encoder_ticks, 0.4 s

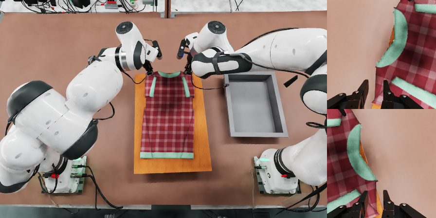R joints 37 21 4 -119 10 151 -43, 473 -92 125, 9 22 -97, 97 -26 3, 29. L joints 83 -38 -120 -115 -59 134 70, 472 97 120, 6 -23 -97, -96 -28 1, 29. Camera -89 22 1038, 35 1 -94, 0 -100 -1
2469,2281,2092,693,2164,3770,1560,29,2996,1612,677,737,1381,3569,2844,29

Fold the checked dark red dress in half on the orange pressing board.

2474,2313,2087,730,2204,3758,1538,29,3019,1588,657,776,1372,3563,2844,29
